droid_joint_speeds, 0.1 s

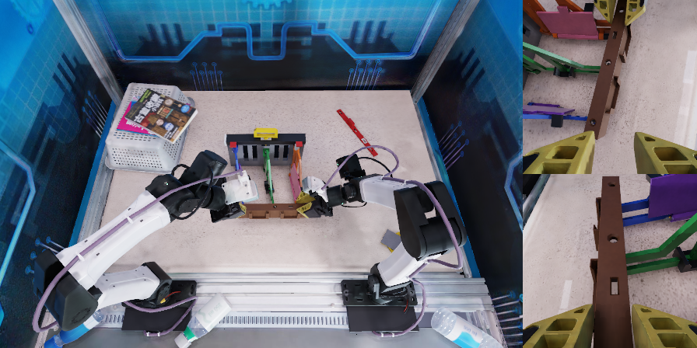R joints 14 94 40 -17 -59 -63, 240 -98 81, -5 87 -48, 100 0 -9, 23. L joints -40 67 57 -46 16 33, 196 74 202, 22 -56 -80, -97 -23 -11, 25. Camera -151 12 970, 49 1 -87, 0 -100 -1

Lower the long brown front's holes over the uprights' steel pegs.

[0.00, 0.02, -0.04, 0.11, 0.01, -0.01, 0.90, 0.00, 0.00, 0.00, 0.00, 0.00, 0.00, 0.74]
